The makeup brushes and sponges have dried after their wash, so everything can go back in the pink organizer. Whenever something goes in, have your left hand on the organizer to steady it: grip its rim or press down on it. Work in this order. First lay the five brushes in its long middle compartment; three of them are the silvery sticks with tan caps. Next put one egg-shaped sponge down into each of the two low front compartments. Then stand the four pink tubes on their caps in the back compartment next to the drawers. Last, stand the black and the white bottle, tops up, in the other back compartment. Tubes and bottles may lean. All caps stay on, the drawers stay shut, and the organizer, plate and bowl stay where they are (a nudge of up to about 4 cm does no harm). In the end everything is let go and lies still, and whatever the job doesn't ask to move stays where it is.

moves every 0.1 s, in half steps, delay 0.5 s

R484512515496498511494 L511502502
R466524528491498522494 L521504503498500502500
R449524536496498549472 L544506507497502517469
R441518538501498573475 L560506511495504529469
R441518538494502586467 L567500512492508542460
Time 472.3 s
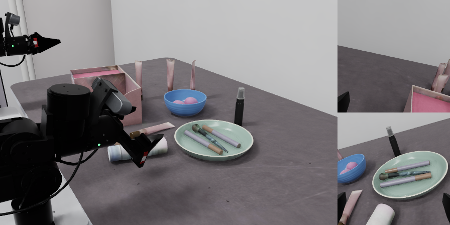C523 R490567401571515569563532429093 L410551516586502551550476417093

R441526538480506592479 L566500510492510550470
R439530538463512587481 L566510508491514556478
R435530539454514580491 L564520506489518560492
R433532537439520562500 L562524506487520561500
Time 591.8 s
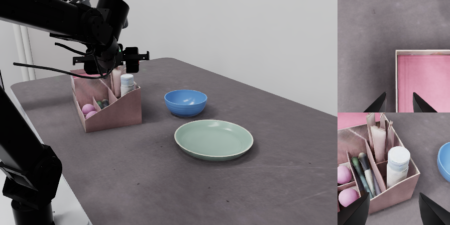C523 R469554449503555584600495499047 L438555519559578523537499407025

hold
hold
hold
hold
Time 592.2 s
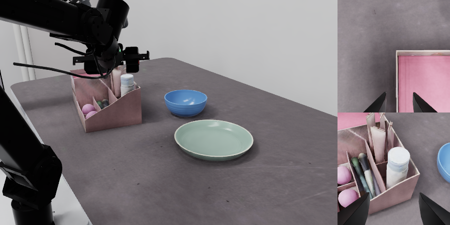C523 R469554449503555584600495499047 L438555519559578523537500407025

hold
hold
hold
hold
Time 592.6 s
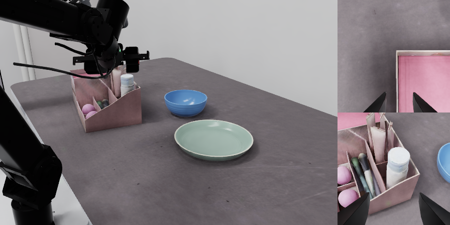C523 R469554449503554584600495499047 L438555519559578523537500407025

done
